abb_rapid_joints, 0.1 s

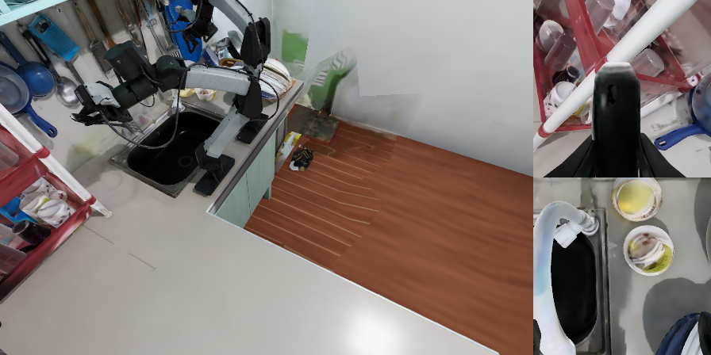R joints -13 78 101 -87 -5 -11, 269 -202 453, 44 -1 -90, -1 -100 0, 98. L joints 49 47 69 -39 -3 -42, 178 369 530, 59 75 -30, 71 -31 63, 25. Camera -467 617 962, 27 -53 -80, -89 -46 0
T_ROB_R: MoveAbsJ [-13.0,78.5,101.4,-87.5,-5.3,-11.3], vmax, fine, tool0;
T_ROB_R: g_MoveTo 98.2;
T_ROB_L: MoveAbsJ [48.5,47.4,69.3,-39.4,-3.1,-42.2], vmax, fine, tool0;
T_ROB_L: g_MoveTo 24.7;

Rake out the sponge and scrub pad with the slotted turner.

T_ROB_L: MoveAbsJ [58.0,48.3,66.3,-41.7,4.6,-44.1], vmax, fine, tool0;
T_ROB_L: g_MoveTo 0.0;
